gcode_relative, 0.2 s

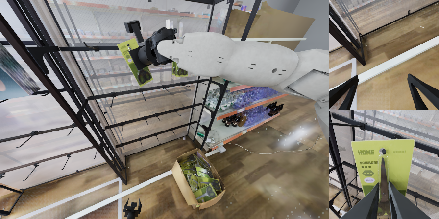R 633 97 1200, 86 46 -23, 51 -83 24, 18. L 397 294 147, 93 -2 -37, -14 -95 -28, 89. Base. Head -9 35. Camera 158 51 1257, 80 -13 -58, -17 -99 -1

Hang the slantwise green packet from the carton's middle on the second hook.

T1 G91 G1 X6.1 Y-0.9 Z-7.2 A-0.6 B0.1 C-0.4 S0.0
T2 G91 G1 X0.0 Y0.0 Z0.0 A0.0 B0.0 C0.0 S89.3
